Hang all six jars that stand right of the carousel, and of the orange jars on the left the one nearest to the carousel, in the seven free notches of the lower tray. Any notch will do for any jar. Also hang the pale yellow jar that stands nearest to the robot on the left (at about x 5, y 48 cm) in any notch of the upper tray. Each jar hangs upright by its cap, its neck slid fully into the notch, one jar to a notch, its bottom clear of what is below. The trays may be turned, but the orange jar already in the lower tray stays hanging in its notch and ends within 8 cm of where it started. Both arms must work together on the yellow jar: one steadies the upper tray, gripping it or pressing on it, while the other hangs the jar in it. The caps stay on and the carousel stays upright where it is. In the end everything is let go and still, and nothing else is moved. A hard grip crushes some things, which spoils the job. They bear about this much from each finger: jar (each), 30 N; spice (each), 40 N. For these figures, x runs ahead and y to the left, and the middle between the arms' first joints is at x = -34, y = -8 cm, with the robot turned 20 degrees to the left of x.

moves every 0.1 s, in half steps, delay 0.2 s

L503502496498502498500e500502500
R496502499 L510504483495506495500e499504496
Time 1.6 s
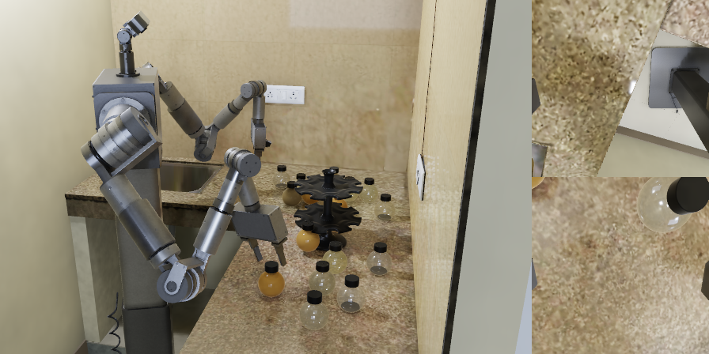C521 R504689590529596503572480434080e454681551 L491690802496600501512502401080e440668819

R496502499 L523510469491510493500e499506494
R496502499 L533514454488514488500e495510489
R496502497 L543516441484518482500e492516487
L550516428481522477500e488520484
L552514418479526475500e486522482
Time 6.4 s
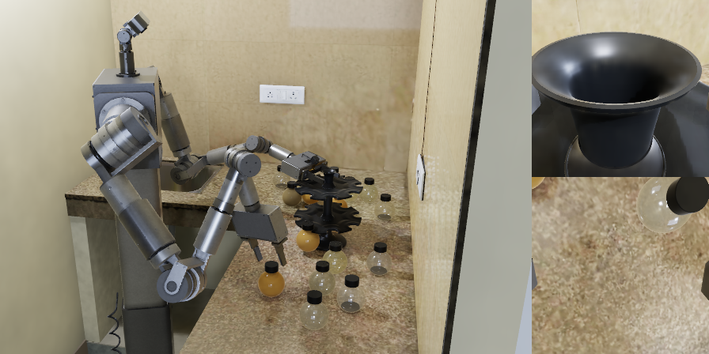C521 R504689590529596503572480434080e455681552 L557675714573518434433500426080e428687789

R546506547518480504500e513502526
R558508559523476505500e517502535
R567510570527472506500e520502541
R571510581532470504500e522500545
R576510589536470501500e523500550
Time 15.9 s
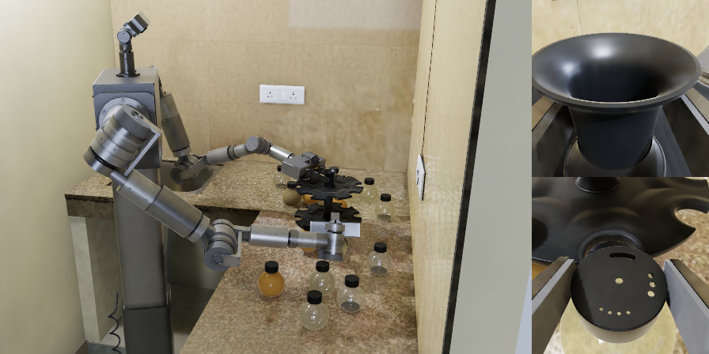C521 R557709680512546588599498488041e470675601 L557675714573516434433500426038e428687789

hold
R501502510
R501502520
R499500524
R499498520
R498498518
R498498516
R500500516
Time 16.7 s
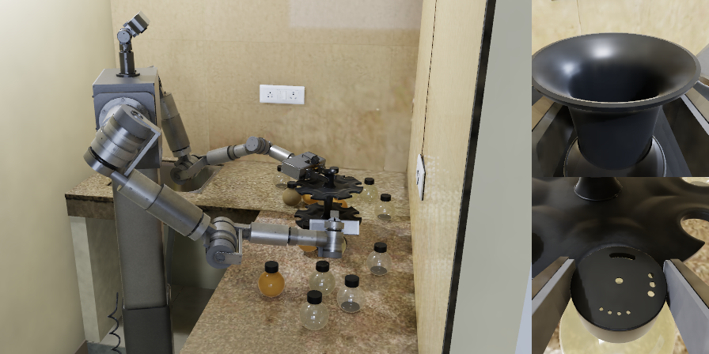C521 R557709684512546588599498487041e470674603 L557675714573516434433500426038e428687789

R500502514
R498502514
R498502514
R499504510
R499504508
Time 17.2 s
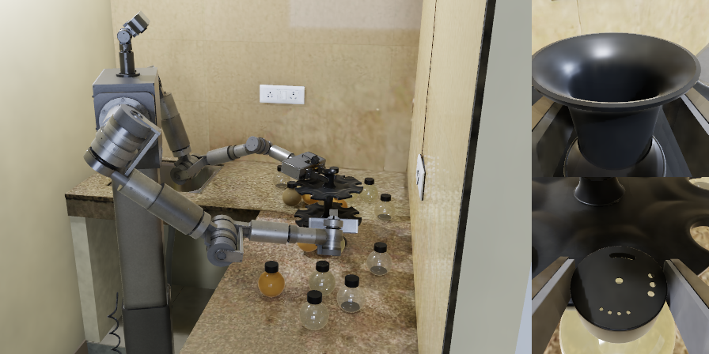C521 R556710688512546588599498488041e470673605 L557675714573516434433500426038e428687789

R501502508
R501502506
R494502503500504498500
R486500500502508500500
R480504499502510500500
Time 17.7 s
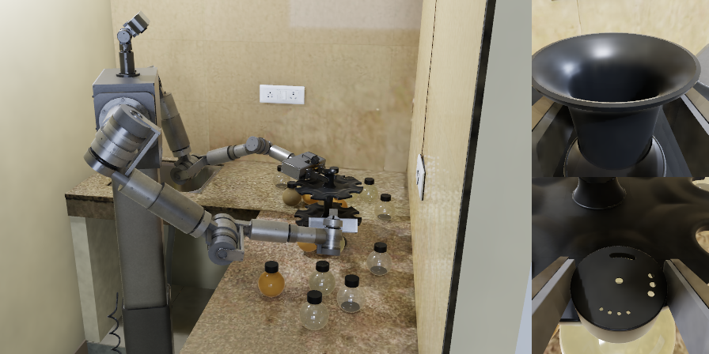C521 R557710690513546588599497487041e470673606 L557675714573516434433500426038e428687789

R482504501500510500500
R481504503500510502500
R482502501500510500500
R481504503500510500500
R481504503502510502500
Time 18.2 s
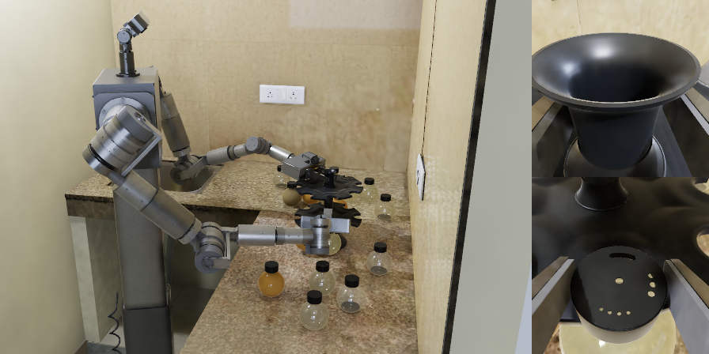C521 R554710690520546587598498479041e461680607 L557675714573516434433500426038e428687789

R481502503502508502500
R481504503500508500500
R483502506500510500500
R481502505500510502500
R481502505500510500500e469518494
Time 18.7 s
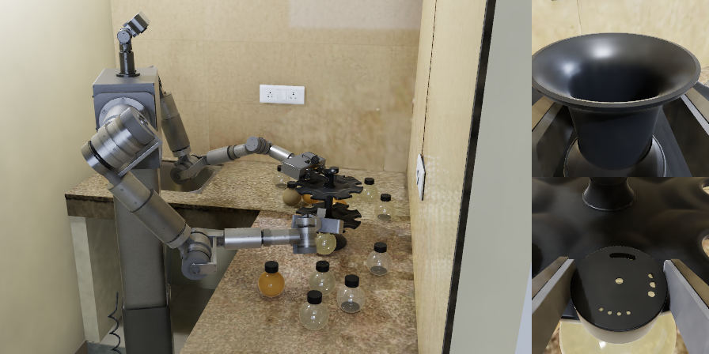C521 R550710691528545585595498470041e452685608 L557675714573516434433500426038e428687789

R483502506500510500500e469518490
R481504505500508500500
R483504506500508500500
R483504508500510502500
R483502508500510502500
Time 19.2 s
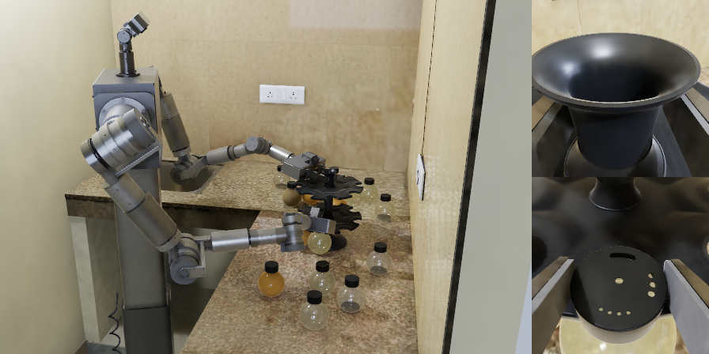C521 R546710692536545582592498461041e443689608 L557675714573516434433500426038e428687789

R482500510502510500500e470512496
R485502508502510500500e473512490
R483504506498508500500
R483502508500508502500
R484500512502510502500
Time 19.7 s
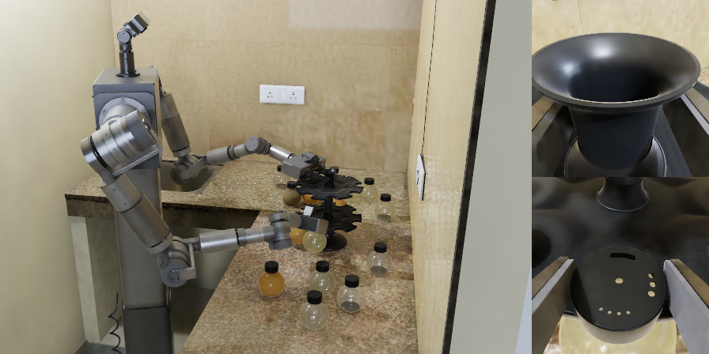C521 R542710694544545578587499451041e434692609 L557675714573516434433501426038e428687789

R484502512500510500500
R484500512500508500500e481508489
R486500510502508500500e486508484
R492504503
R492504503500504502500
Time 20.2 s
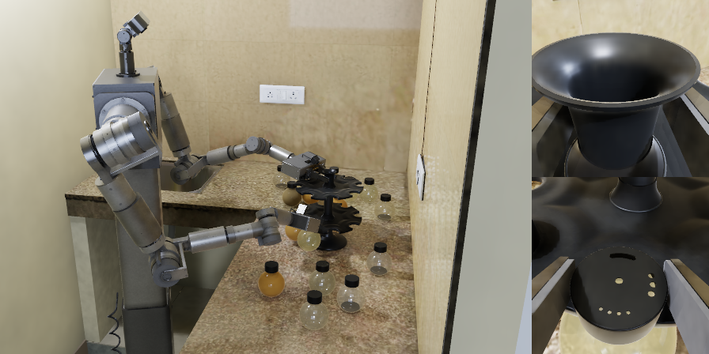C521 R538710697550545574582501443041e427693611 L557675714573516434433501426038e428687789

R493500507500506502500
R493500509500508500500e493504493
R495500505e503506480
R494502503
R496500501500504498500
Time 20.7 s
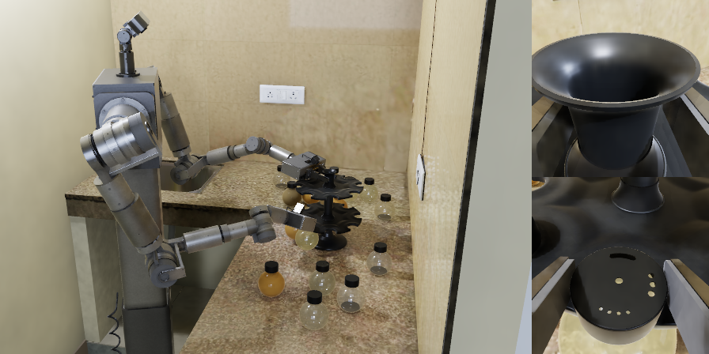C521 R536710699554545571579501439041e425694611 L557675714574516434433501426038e428687789

R495500505502506498500
R493502505e493504489
R493500505502502500500e502506482
R498502502500502498500
R498502500500504498500
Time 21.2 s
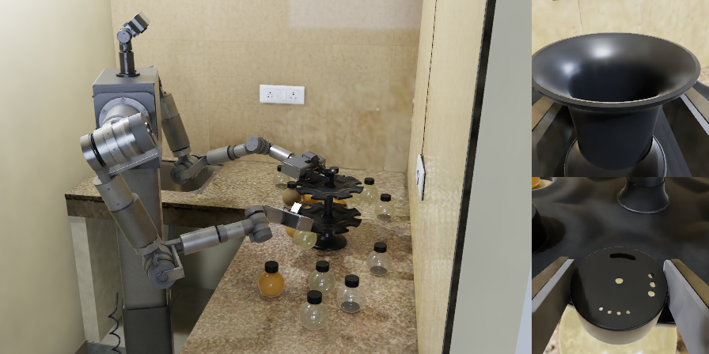C521 R534710700557544570577501436041e423695609 L557675714573516434433501426038e428687789

R495500503
R495502505502502500500e499504490
R497500504502504498500e502504486
R496502501
R496502501
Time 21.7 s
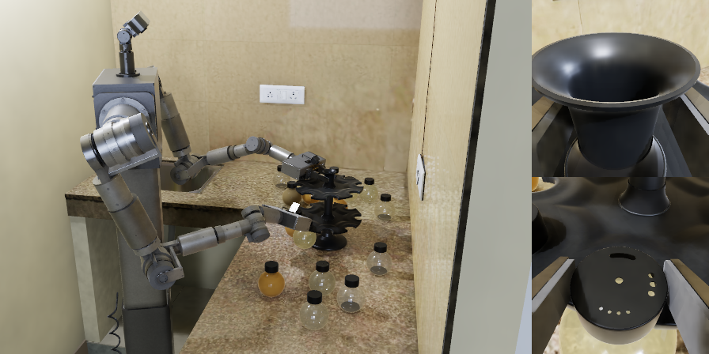C521 R534710701559542569575501434041e422695608 L557675714573516434433501426038e428687789

R500500502
R504500503500502498500
R504500503
R501500504e514502484
Re517504480
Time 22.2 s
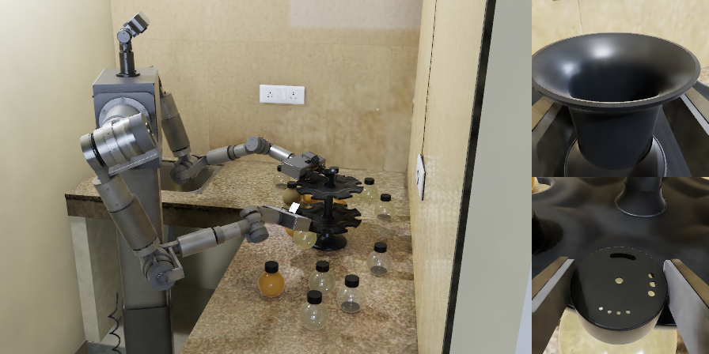C521 R534710701561541568574500433041e422696607 L557675714573516434433501426038e428687789

hold
hold
hold
hold
R502500500500500500525
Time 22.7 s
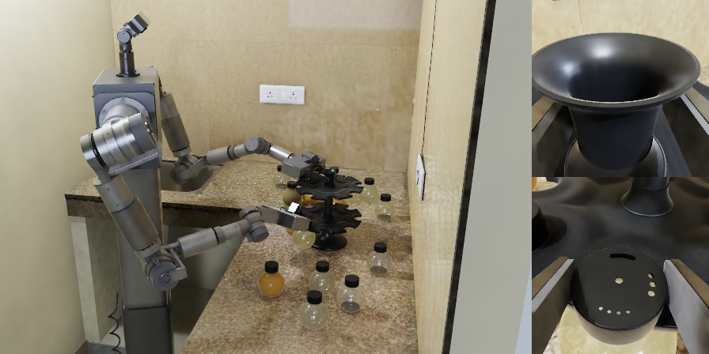C521 R533710702561541568574501433041e423696605 L557675714573516434433501426038e428687789

R502500500500500500525
R500500500500500500509
hold
hold
hold
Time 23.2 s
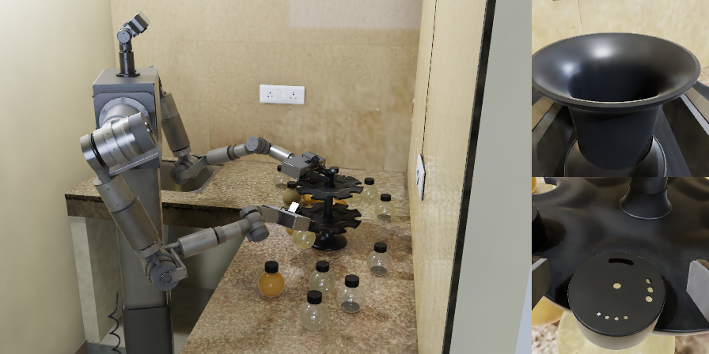C521 R534710702561541568574501433066e423696605 L557675714573516434433501426038e428687789

R500496500
R500492498
R497484495
R493478491
R491476491e498504488
R491480493e500504486
R491482489
R488478486
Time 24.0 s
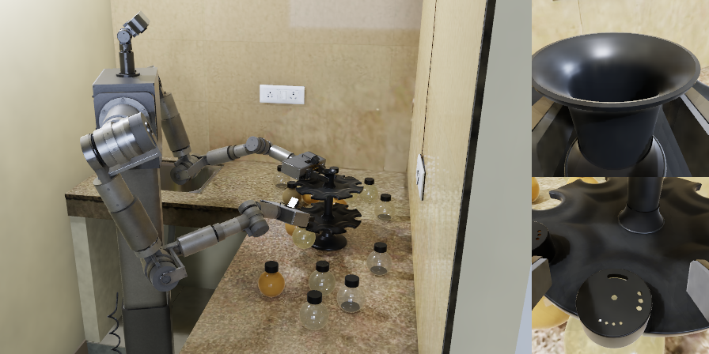C521 R533705701561540568574501433066e423696604 L557675714573516434433501426038e428687789

R488480486
R488480486
R488478484
R493488491
R498498498
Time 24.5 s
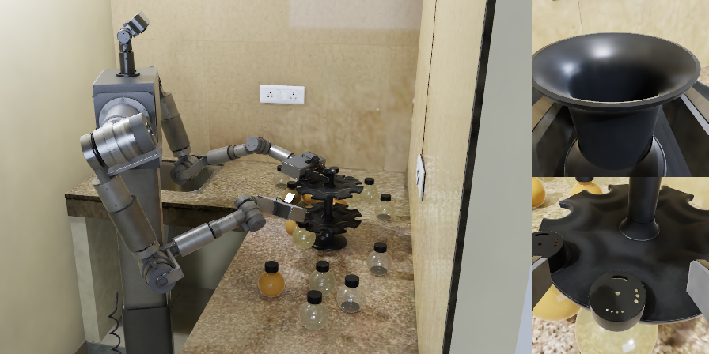C521 R530699697561540568575500433066e422697602 L557675714573516434433501426038e428687789

hold
Re503502490
Re505502491
hold
hold
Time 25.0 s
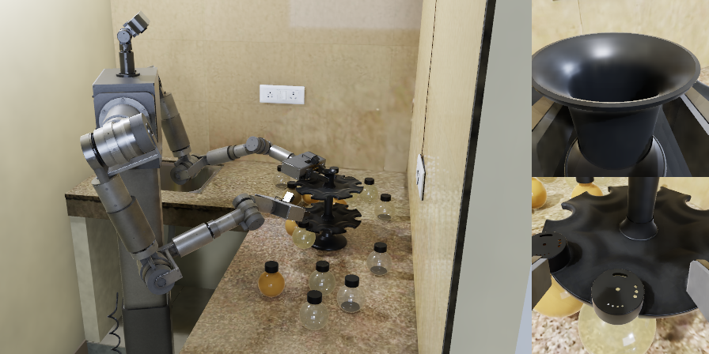C521 R529699696561541568574501433066e422697601 L557675714573516434433501426038e428687789

hold
R518506490e515500494
R566522465494502501500e548494491
R627536431487506504500e589484486
R671528403487510504500e622470483
R690508385489510505500e634458480
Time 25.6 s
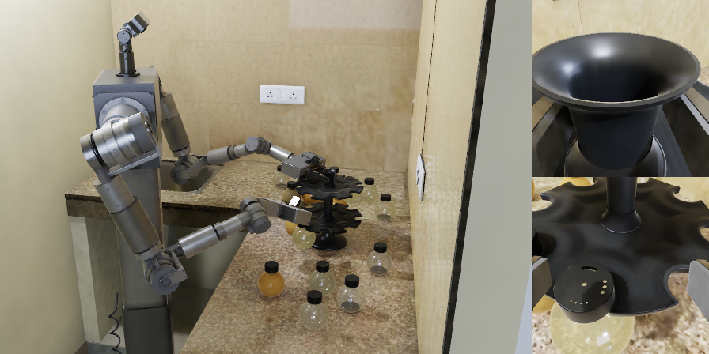C521 R534701694561542567574500433066e425696600 L557675714573516434433501426038e428687789

R684484380495510505500e634446478
R663462390501510504500e620440478
R628458411502508502500e595446483
R578466444502506502500e560462488
R533482478e525484493
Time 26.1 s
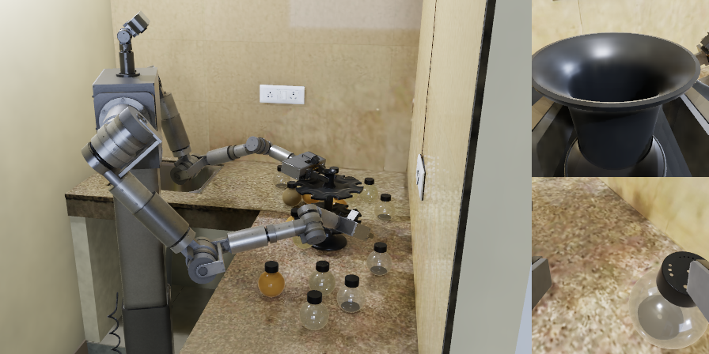C521 R581703664563551559569499427066e458685596 L557675714573516434433501426038e428687789

R509492495
hold
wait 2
R507516505e502498502
R520556515502500498500e507494511
R526588520e509490519
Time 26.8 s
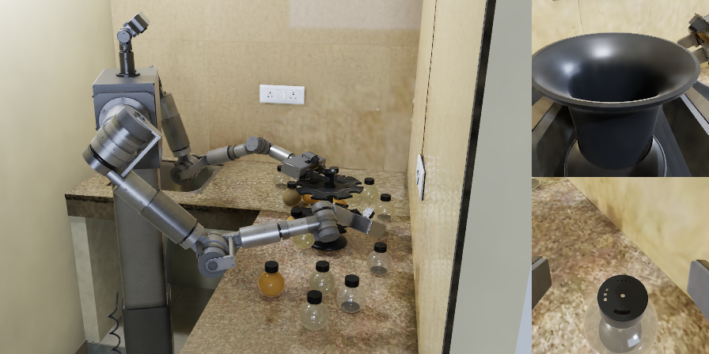C521 R588699659564551558567499426066e465680594 L557675714573516434433501426038e428687789

R514576516e510490518
R505534509e505494509
R500508502
hold
hold
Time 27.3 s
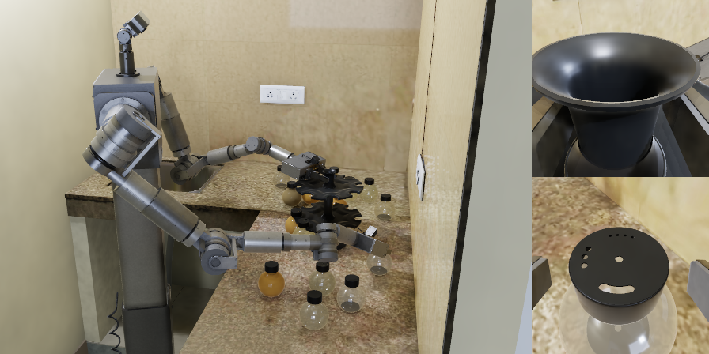C521 R592715661564551558567500426066e466679597 L557675714573516434433501426038e428687789

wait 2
R504496501498500502495
R505494505498500502495
R506492503500500498492
R500498502500500498492
R498502500500500500492
R500500500500500502492
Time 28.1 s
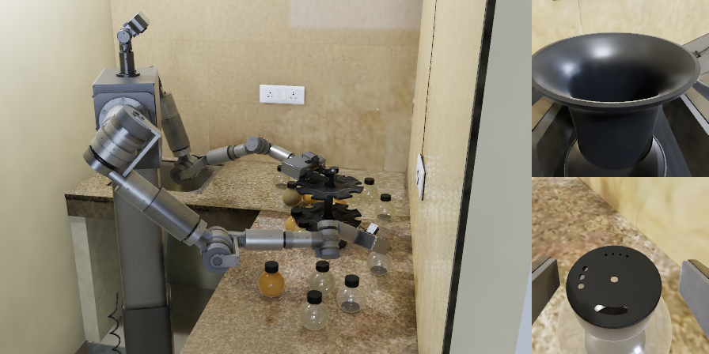C521 R593713662564550558567499426057e467678597 L557675714573516434433501426038e428687789

R500500500500500500492
R500498500500500500492
R500502500500500502492
R500500500500500500492
R500500500500500500492
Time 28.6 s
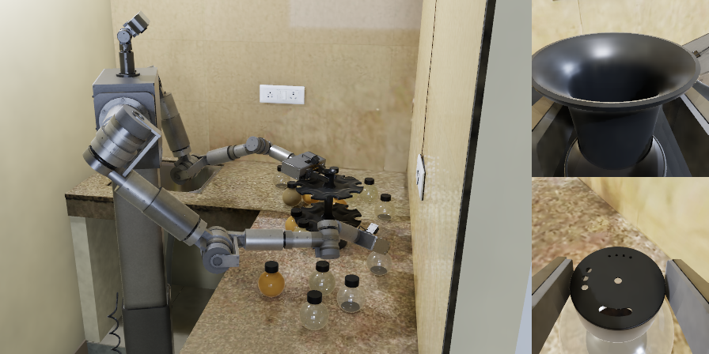C521 R593713662564551558567500426042e467678597 L557675714573516434433501426038e428687789

R500500500500500500495
R500500500500500500495
R500502500500500500506
hold
hold
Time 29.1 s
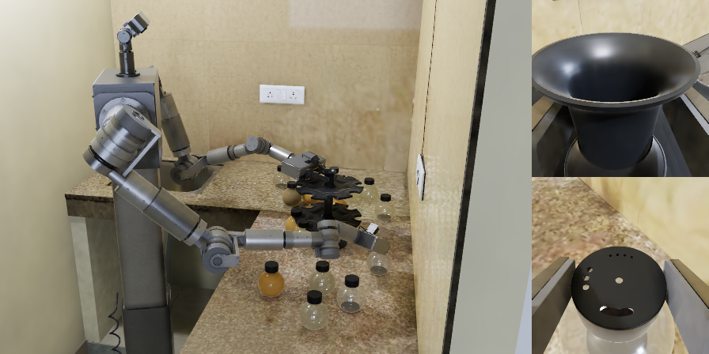C521 R593713662564551558567500426041e467678597 L557675714573516434433501426038e428687789

R500486500
R500476500
R500472500
R500470500
R502480500
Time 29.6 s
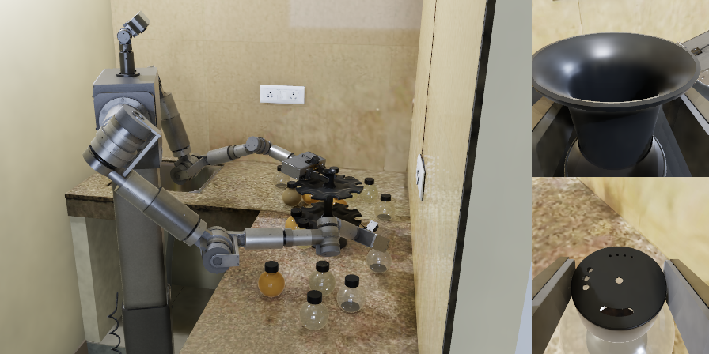C521 R592711663564551558567500426041e467678597 L557675714573516434433501426038e428687789

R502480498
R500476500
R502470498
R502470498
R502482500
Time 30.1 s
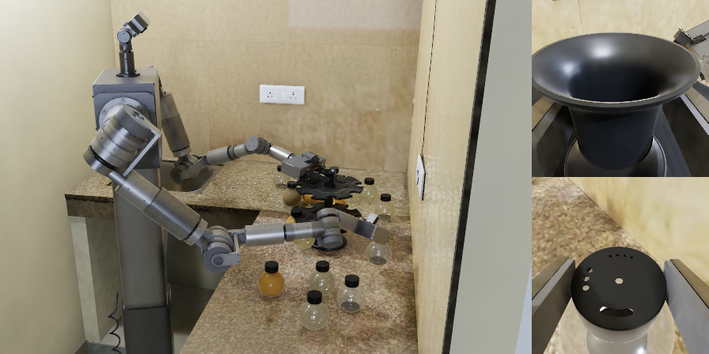C521 R592705663564551558567501426041e468678597 L557675714573516434433501426038e428687789

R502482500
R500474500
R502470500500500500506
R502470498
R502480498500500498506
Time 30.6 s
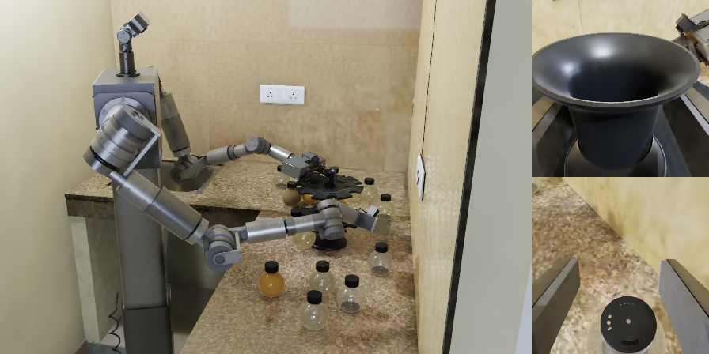C521 R592699663564551558567501426038e469677597 L557675714573516434433501426038e428687789

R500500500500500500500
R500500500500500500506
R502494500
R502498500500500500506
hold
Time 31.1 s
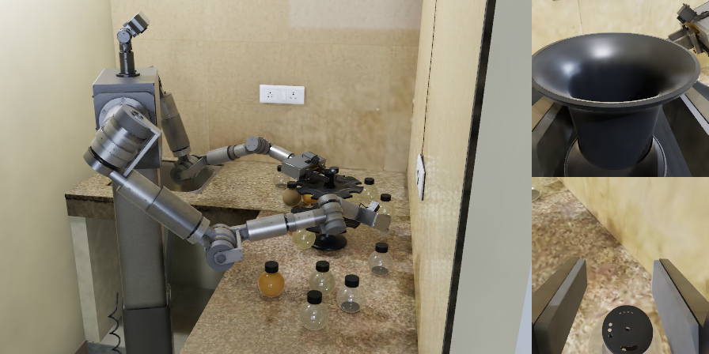C521 R592695663564550558568500426031e470676597 L557675714573516434433501426038e428687789

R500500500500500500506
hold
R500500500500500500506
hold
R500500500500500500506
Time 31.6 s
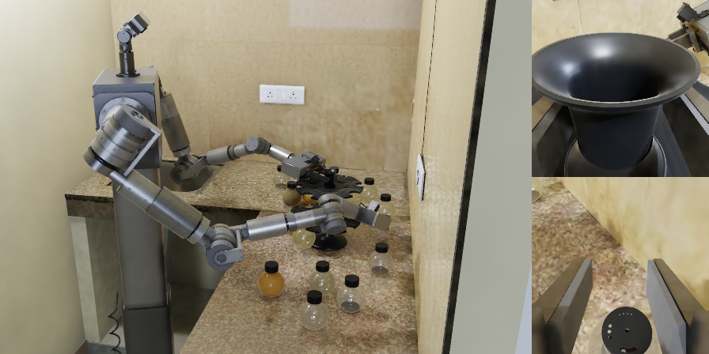C521 R592695663564550558568500426026e470676597 L557675714573516434433501426038e428687789

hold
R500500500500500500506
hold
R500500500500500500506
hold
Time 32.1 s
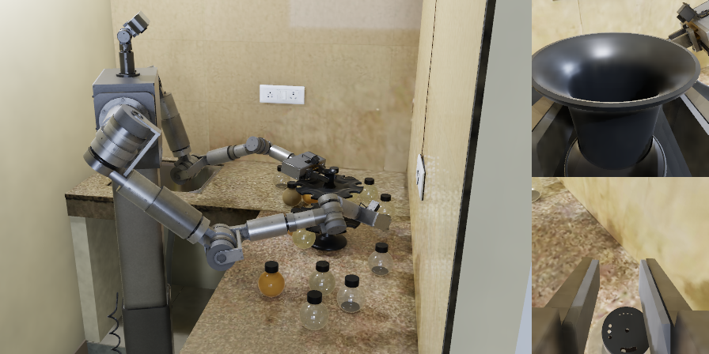C521 R592695663564550558568500426019e470676597 L557675714573516434433501426038e428687789

R500500500500500500506
hold
R500500500500500500506
hold
R500500500500500500506
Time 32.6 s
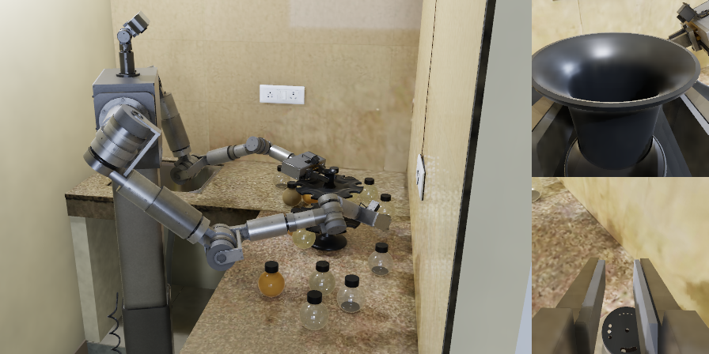C521 R592695663564550558568500426012e470676597 L557675714573516434433501426038e428687789

hold
R500500500500500500506
hold
R500500500500500500506
hold
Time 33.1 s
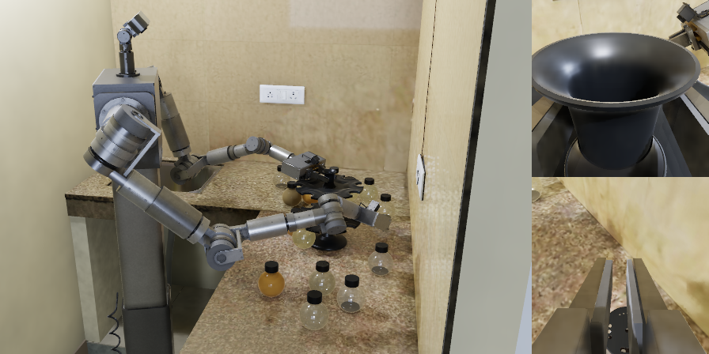C521 R592695663564550558568500426006e470676597 L557675714573516434433501426038e428687789

R500500500500500500506
hold
R500500500500500500506
hold
R500500500500500500506
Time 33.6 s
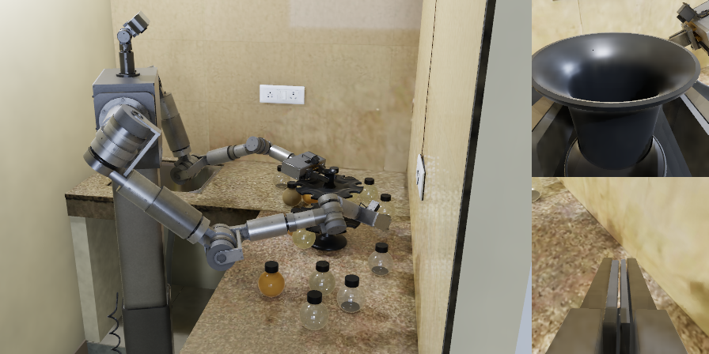C521 R592695663564550558568500426000e470676597 L557675714573516434433501426038e428687789

hold
R497510495500500500540
R493518493500500500540
R493516493500500500540
R493518493500500500526
R493516493500500500512
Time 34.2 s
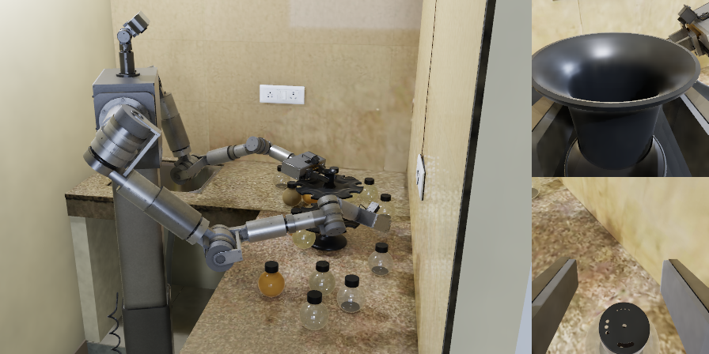C521 R592696662564550558568500426047e469677596 L557675714573516434433501426038e428687789

R493516495
R493514495
R495512495
R497512495
R497510495
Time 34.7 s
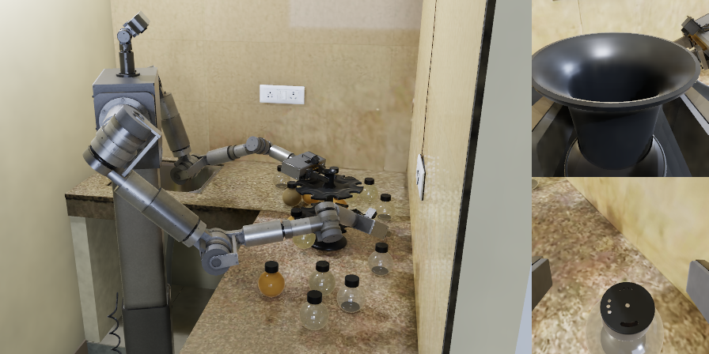C521 R590700661564551558568500426065e467679595 L557675714573516434433501426038e428687789

R496508497
R496506497
R496508497
R497508495
R499506496
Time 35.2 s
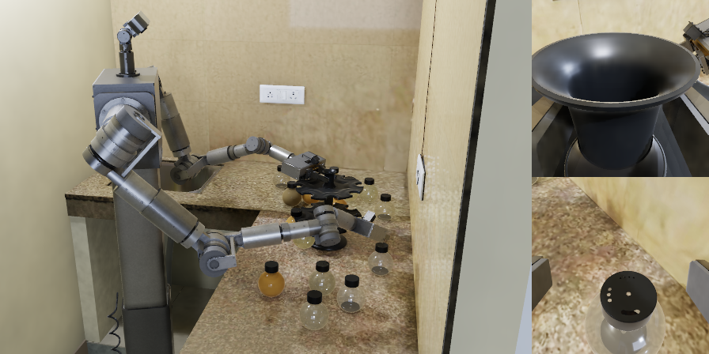C521 R589702660564551558568500426065e465680595 L557675714573516434433501426038e428687789

R498506498
R498506498
R498504498
R498504498
R498504498
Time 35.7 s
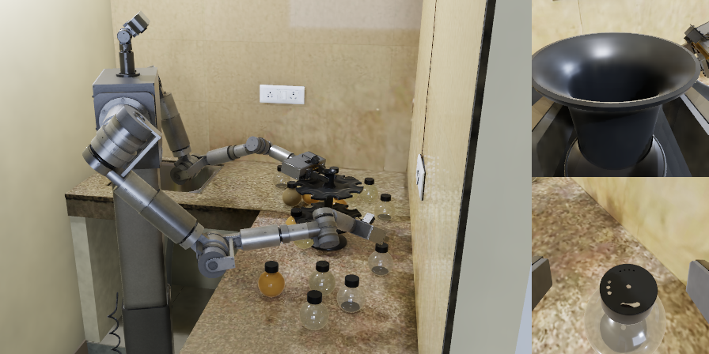C521 R589704660564550558568499426065e465680595 L557675714573516434433501426038e428687789

R498504498
R498506498
R498504498
R498504498
R498504498
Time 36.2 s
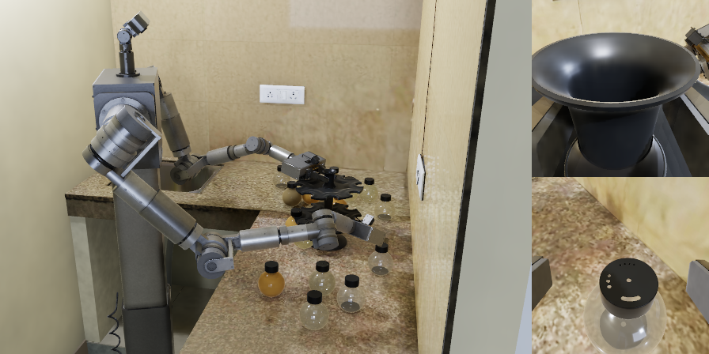C521 R588705659564550558568499426065e464681594 L557675714573516434433501426038e428687789

R498504498
R498504498
hold
hold
hold
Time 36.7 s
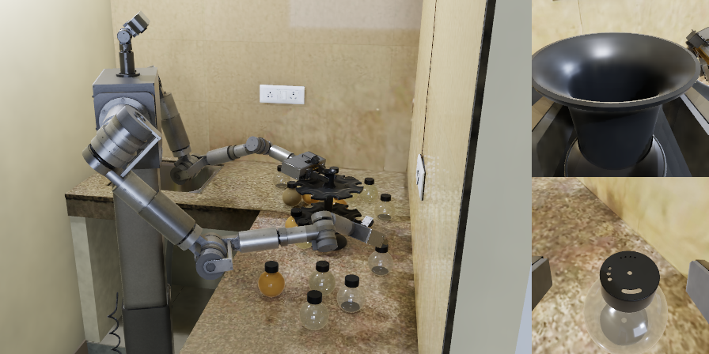C521 R588706659564551558568500426065e463681594 L557675714573516434433501426038e428687789

hold
R508510503e505496505
R524530514e516486512
R533546521e526478520
R524538517e522482517
R509516509e509492507
R502504502
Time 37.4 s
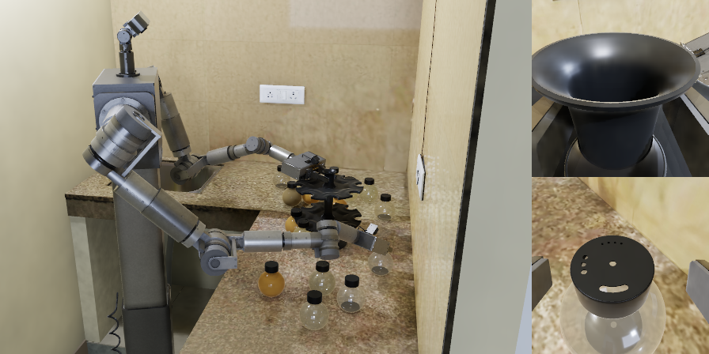C521 R592714660564551558567499426065e466679596 L557675714573516434433501426038e428687789

hold
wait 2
R501496504500500500495
R501494508500500500495
R501496506500500500492
R499498504500500500492
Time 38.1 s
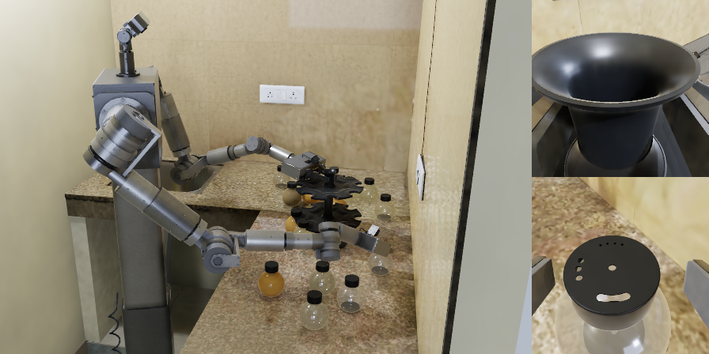C521 R593714661564551558567500426062e467678597 L557675714573516434433501426038e428687789

R500500502500500500492
R500500500500500500492
R500500500502500500492
R500500500500500500492
R500500500500500500492
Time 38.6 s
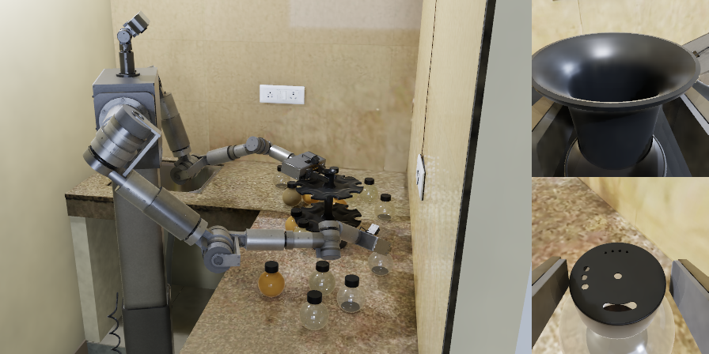C521 R593714662564551558567500426047e468678597 L557675714573516434433501426038e428687789

R500500500500500500492
R500502500500500500492
R500500500500500500495
R500500500500500500495
R500500500500500500506
